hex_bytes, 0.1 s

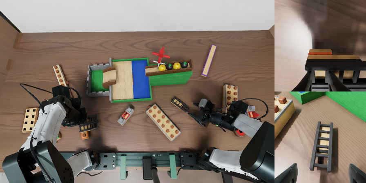R 264 749 178, -71 50 49, 56 0 83, 57. L -287 744 120, -1 100 -6, 98 2 22, 19. Camera 806, -2 94 34, 100 2 0

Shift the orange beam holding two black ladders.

8008008008008008005D184B8897E07F3806729F0D
